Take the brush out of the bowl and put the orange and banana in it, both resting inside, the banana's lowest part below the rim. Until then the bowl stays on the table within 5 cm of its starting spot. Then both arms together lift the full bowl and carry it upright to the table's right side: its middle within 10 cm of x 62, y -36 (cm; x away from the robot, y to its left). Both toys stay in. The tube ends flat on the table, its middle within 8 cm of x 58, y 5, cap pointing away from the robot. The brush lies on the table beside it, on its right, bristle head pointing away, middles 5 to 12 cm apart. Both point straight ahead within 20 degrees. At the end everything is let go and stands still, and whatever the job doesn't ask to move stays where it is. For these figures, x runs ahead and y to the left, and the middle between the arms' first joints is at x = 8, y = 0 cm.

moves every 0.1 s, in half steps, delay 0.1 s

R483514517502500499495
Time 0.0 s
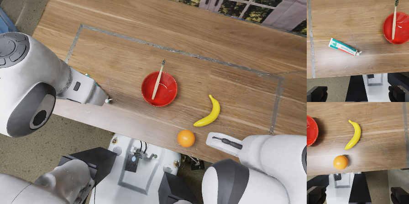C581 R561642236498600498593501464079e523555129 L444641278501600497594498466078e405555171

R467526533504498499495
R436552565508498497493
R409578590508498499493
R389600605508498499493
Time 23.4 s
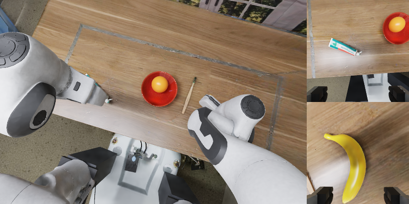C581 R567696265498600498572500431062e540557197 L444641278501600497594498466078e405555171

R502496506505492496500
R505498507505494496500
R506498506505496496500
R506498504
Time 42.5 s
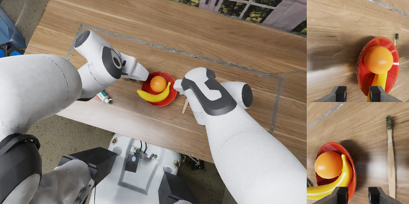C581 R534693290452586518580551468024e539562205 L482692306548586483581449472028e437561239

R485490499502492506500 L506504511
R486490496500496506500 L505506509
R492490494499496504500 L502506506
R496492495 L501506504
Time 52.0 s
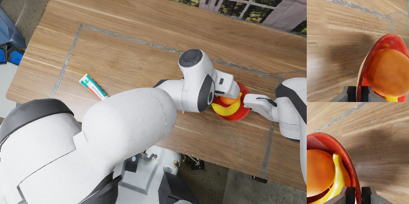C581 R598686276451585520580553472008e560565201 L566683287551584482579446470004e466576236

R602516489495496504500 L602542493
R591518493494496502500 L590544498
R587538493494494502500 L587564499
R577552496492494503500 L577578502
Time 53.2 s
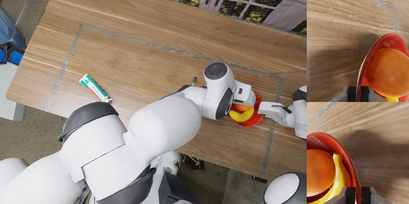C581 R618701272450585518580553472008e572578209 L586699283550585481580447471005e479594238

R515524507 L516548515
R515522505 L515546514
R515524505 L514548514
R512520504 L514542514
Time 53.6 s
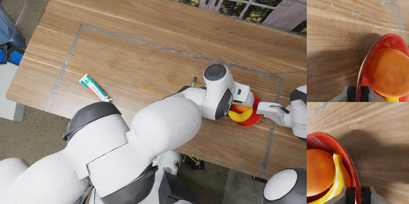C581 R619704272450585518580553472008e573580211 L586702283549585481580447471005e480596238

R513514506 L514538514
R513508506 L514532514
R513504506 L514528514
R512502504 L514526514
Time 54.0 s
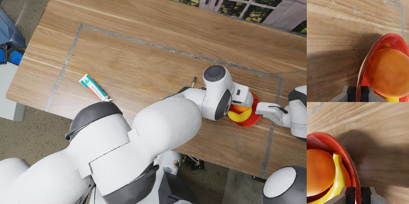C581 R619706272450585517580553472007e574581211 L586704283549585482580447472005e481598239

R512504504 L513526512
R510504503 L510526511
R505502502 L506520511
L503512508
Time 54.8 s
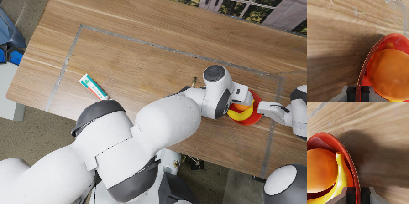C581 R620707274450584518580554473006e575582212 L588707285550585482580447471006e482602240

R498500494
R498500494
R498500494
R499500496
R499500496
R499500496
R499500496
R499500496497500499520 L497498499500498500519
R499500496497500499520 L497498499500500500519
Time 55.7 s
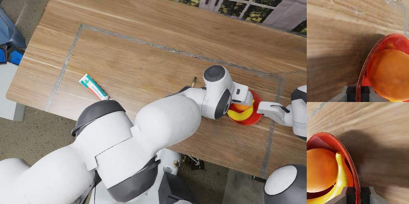C581 R620707273449584518580554473009e575582212 L588707285550585483580447472009e482602240

R501500497499500498513 L497498499500500500512
L497498497
R504500501 L497498497
R504498501 L497498497
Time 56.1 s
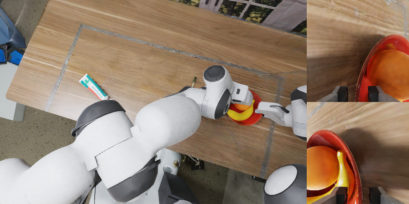C581 R620707273448584517579555473026e575582212 L588707285550585483580447473025e482602240

R504498501 L497498497
L497498497
R514480497 L484478502
R523462494 L472456506
R542428487 L441422514499500503540
R553398483 L416394519499498503540
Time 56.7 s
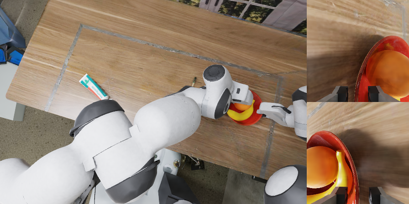C581 R622705272450585517580553472026e575581211 L587705285551585483580447473032e480599240

R555372482 L373404518495490510538
R553360483 L336424510489482517517
R540376488 L310458498485474524505
R526398491 L300480488482466526500
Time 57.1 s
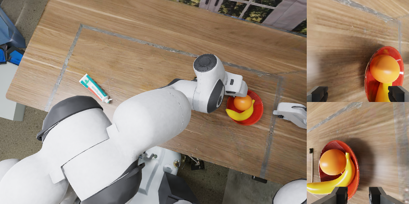C581 R630688269451585518581552472026e574576206 L573693291548587487584450478076e472586239

R509438497 L299492485482462528500
R500470500 L303496483482460526500
R496490501 L308494486485458524500
R496498501 L311492487487458524500
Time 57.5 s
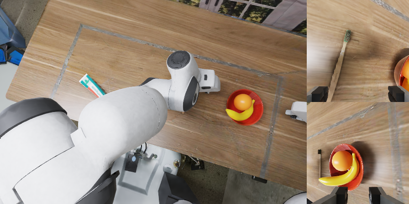C581 R633678268451585518581552472026e573572202 L545693292538592488592461498076e463573236

L314492490489458523500
L314492492492458524500
R501498504 L317492493494458524500
R503498503 L318492495495456523500
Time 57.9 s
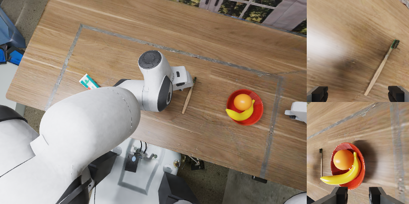C581 R632678268450585518580553472026e573572202 L517694293529595490594474520076e454565232

R505500502 L320492494497456522500
R505502502 L322494495497456522500
R503504503 L324494495499456520500
R501504502 L325494497499456520500
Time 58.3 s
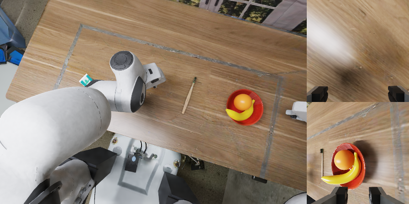C581 R633677268449584518580554473026e573572202 L490695294518598494590486541076e445559229

R501504502 L325494497500456519500
L327494498502456518500
L334494498504456518500
L338496498503458516500
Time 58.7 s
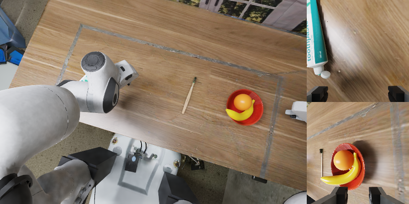C581 R633678269449584518580554473026e573572202 L462695295508600497580496560076e437556228

L368496498505464513500
L394496500505470509500
L438494499504482505500
L472496499503490503500
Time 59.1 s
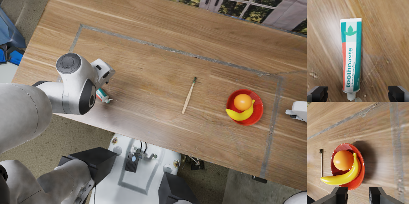C581 R633678269449584518580554473026e573572202 L441696295501600499568500573076e431554228

L494496500
L501496502
hold
hold
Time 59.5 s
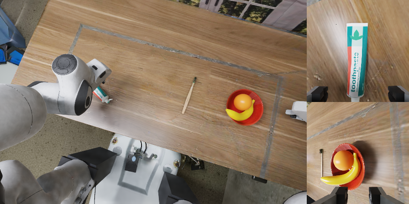C581 R633678269449584518580554473026e573572202 L439695295500600500566500575076e429554227

hold
hold
hold
hold
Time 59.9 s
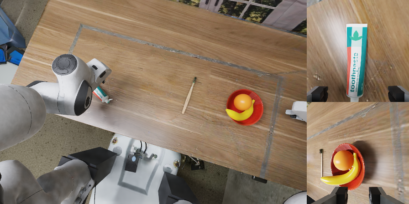C581 R633678269449584518580554473026e573572202 L439695295500600500566500575076e429554227

hold
hold
hold
hold
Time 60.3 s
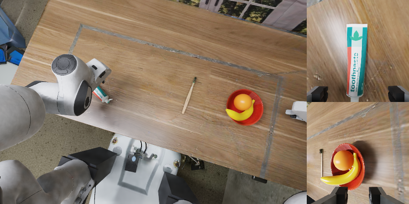C581 R633678269449584518580554473026e573572202 L439695295500600500566500575076e429554227

hold
L491522505
L484544508500502500500
L477574512
L471598515499508503500
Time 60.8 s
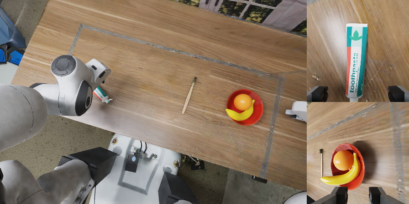C581 R633678269449584518580554473026e573572202 L439696295501600501565498576076e430555229

L476606517497508503500
L487604517497506503500
L496586518496504501500
L502570516
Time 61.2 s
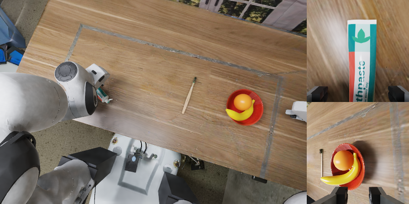C581 R633678269449584518580554473026e573572202 L435708295500600502566499575076e436560239

L503548516
L505532515
L505522513499504496495
L504516511499504496495
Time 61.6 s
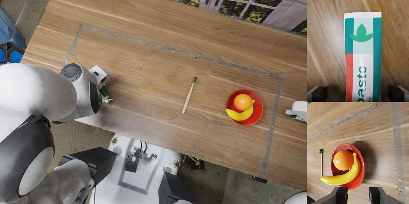C581 R633678269449584518580554473026e573572202 L435713296499600501566500575075e438565245

L503516509499502496494
L503516509497502499494
L503516508497502499494
L502512506497502499494
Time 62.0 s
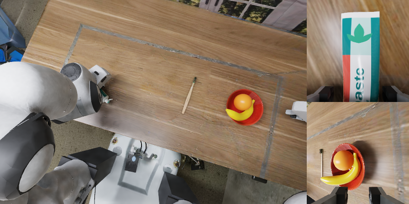C581 R633678269449584518580554473026e573572202 L435714297499600501567500574061e438565246

L503508503497502499495
L501504502499500498494
L502500499499500498494
L501496497499500498494
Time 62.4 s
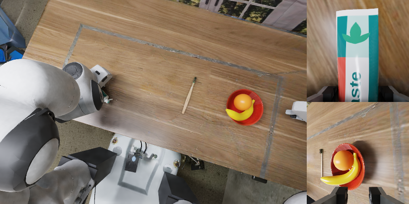C581 R633678269449584518580554473026e573572202 L435716298500600501567500574054e439567247

L499496498500500500494
L501496497500500500494
L501496497500500500495
L501496497500500500494
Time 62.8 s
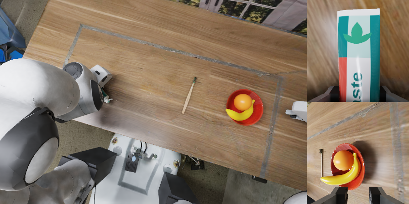C581 R633678269449584518580554473026e573572202 L436716298500600500567500574039e438567248

L501496497500500500495
L501496497500500500494
L501496497500500500494
L501496497500500500495
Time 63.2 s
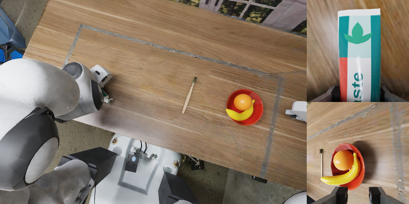C581 R633678269449584518580554473026e573572202 L436716298500600500567500574037e438567248

L501496497500500500495
L501470497500500500507
L501446497
L530416500500480500500
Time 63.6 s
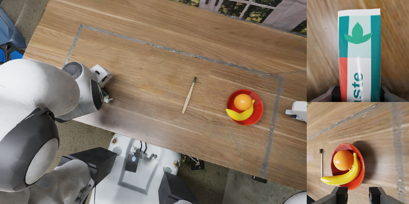C581 R633678269449584518580554473026e573572202 L435715298500600500568500574036e439566246

L561398497500458500500
L601418496502434499500
L627446493501418497500
L636476494500410500500
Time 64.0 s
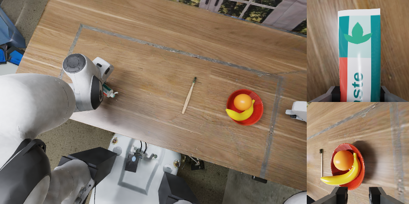C581 R633678269449584518580554473026e573572202 L445703299500600500551499586036e440560235

L635494503499406503500
L633500516499402504500
L632506525499400504500
L632510530500400506500
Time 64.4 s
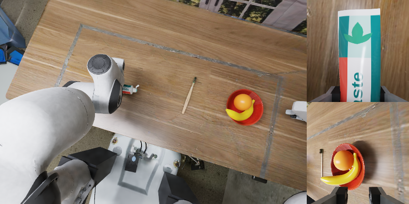C581 R633678269449584518580554473026e573572202 L464699297502600499513500599036e445559229

L632512531500400506500
L635512533501400508500
L637512534503400508500
L638514536503400508500
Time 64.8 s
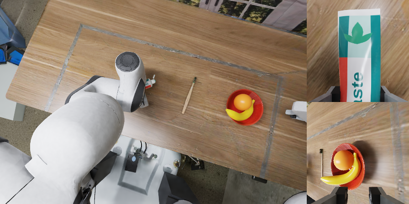C581 R633678269449584518580554473026e573572202 L487698298502600498459503591036e457564225

L640514535503400508500
L638516536503400508500
L639518538503400508500
L608552536505422507500
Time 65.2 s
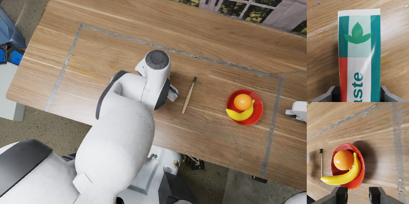C581 R633678269449584518580554473026e573572202 L508698299502600498420503560036e468571221

L577584532505442507500
L538598529505466507500
L516598526502480506500
L507580525503488503500
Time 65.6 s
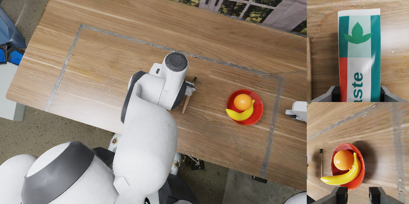C581 R633678269449584518580554473026e573572202 L520706300501600498407501537036e477580220

L506560528504492501500
L507538525504494501500
L508524523506494500500
L507516521506494498500
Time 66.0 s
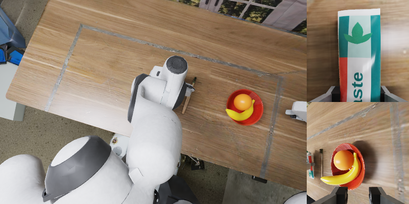C581 R633678269449584518580554473026e573572202 L520713301499600498406500535036e481586222

L507514519506494498500
L504514518504494499500
L504514518504494501500
L502514516504496501500
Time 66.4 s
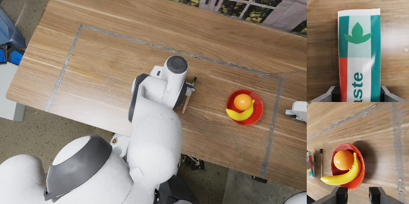C581 R633678269449584518580554473026e573572202 L520713302500600498406500535036e481587222

L502512512
L502508506
hold
hold
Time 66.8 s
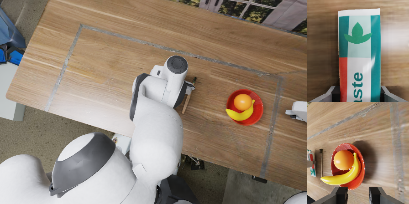C581 R633678269449584518580554473026e573572202 L520715304499600500406499533036e482588223

L500496500
L499496498
L497496499
L497496499
L497496499
L497496499
L497496499
L497496499
L497496499500500500526
L497496499500500500526
L497496499500500500515
